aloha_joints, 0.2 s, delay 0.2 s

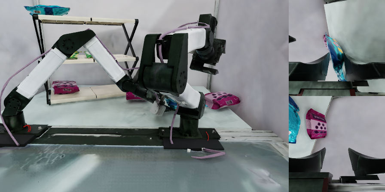R joints -30 27 35 -30 -4 -83, 205 -450 239, 84 -39 -37, 26 -30 92, 84. L joints -69 134 82 24 23 101, 201 -285 50, -6 -91 -42, 1 42 -91, 47. Camera -605 -178 324, 96 4 -28, 4 -100 0
[-1.205, 2.343, 1.440, 0.423, 0.408, 1.754, 0.56, -0.517, 0.480, 0.615, -0.528, -0.077, -1.442, 1.00]

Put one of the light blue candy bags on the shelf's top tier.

[-1.201, 2.208, 1.351, 0.483, 0.292, 1.780, 0.07, -0.517, 0.480, 0.615, -0.528, -0.077, -1.442, 1.00]
